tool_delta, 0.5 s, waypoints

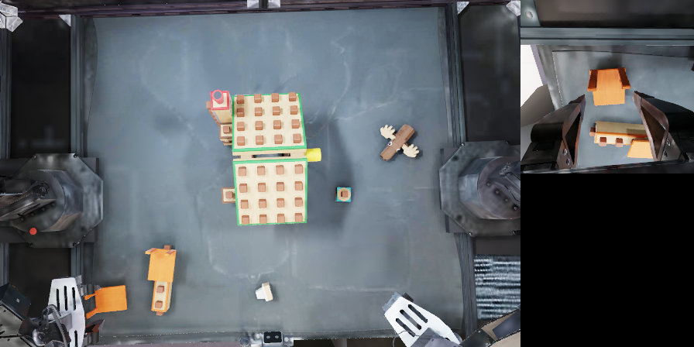R 263 712 -211, 0 100 0, 72 0 -69, 57. L -340 794 -219, 1 100 -1, -10 1 100, 61. Camera 856, -1 100 7, 100 1 0

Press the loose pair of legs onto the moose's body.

R500500500500500500501 L501503516499500500501
